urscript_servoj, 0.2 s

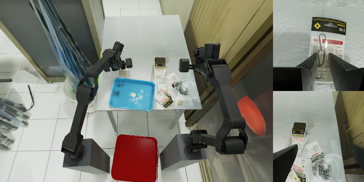R joints 0 70 73 -44 1 1, 352 -316 281, 75 -3 -66, -3 -100 0, 86. L joints -24 146 128 -50 0 -27, 532 77 32, 35 -15 -92, 3 -98 18, 17. Camera -161 8 912, 50 -3 -87, -5 -100 1
servoj([-0.0082, 1.2292, 1.2774, -0.7731, 0.0164, 0.0149]) # right
rq_move(0) # right
servoj([-0.4136, 2.5427, 2.2352, -0.8719, -0.0007, -0.4725]) # left
rq_move(204) # left

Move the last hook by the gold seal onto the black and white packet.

servoj([-0.4476, 2.4848, 2.2369, -0.9458, -0.0252, -0.2831]) # left
rq_move(192) # left
